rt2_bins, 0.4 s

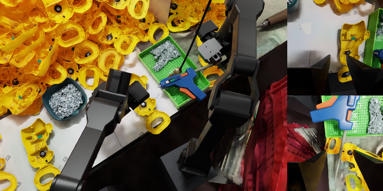R 254 -394 135, -3 7 -100, 100 8 -3, 58. L 257 -65 94, 24 -24 -94, 16 -95 28, 33. Camera 33 -18 852, 29 -15 -95, -46 -89 0

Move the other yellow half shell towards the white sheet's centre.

0 128 128 128 128 128 128 85 128 121 127 128 128 127 167
